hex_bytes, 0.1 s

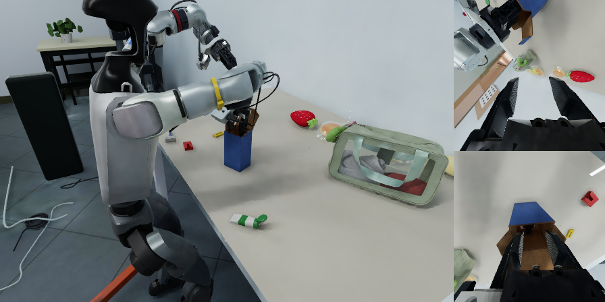R 28 356 735, -6 99 13, -73 -13 67, 35. L 27 207 880, 61 65 -46, 5 54 84, 50. Camera 483, 0 50 86, 100 0 0

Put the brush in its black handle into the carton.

8317EC70482E74D8138B3800800800800800800652
